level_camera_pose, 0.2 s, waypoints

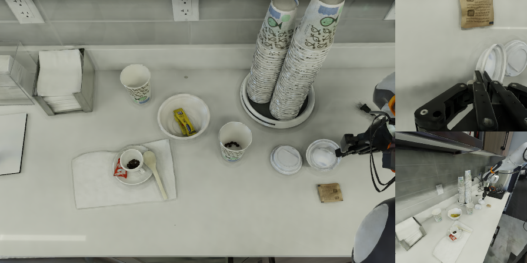R 382 828 348, -43 90 2, -91 -42 -2, 7. Camera 893, -1 89 45, 100 1 0
R595707337457590502409458498007

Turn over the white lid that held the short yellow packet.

R590698328495600500400495500000
